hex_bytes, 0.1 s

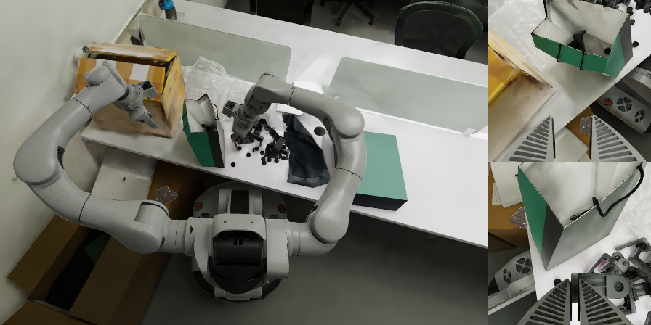R -22 1093 716, -24 95 17, 48 -4 87, 9. L -349 976 709, 13 96 23, 57 12 -81, 47. Camera 1294, 1 88 47, 100 -2 0

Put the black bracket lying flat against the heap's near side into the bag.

8AD7EC77883F81D740FFF800800800800800800989
